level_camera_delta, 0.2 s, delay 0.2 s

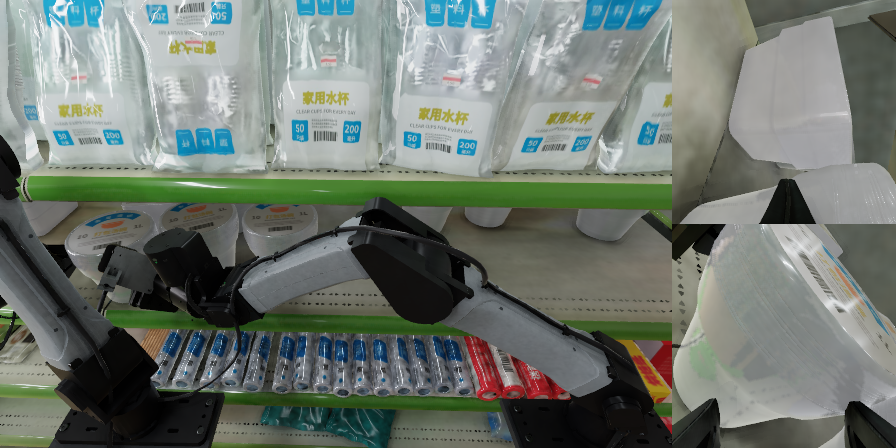R -332 421 472, -77 22 60, 31 -70 65, 62. L -482 426 533, 34 15 93, 23 -97 8, 0. Camera 512, 0 57 82, 100 0 0

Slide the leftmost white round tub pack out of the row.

R499475477498487504501 L506483486505500505500
